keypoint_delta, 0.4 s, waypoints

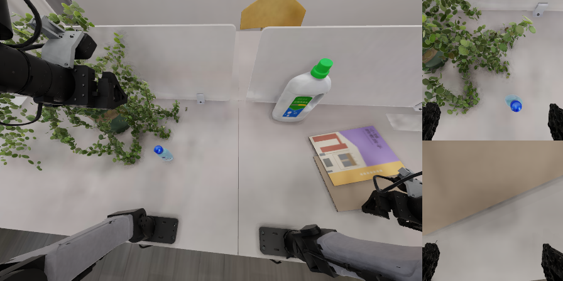R 467 495 -7, -6 99 -10, 93 2 -37, 90. L -255 245 233, 6 88 48, 99 -1 -10, 94. Camera 549, -5 90 44, 100 5 0

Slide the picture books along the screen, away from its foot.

R515527478500503461524498525 L500500500
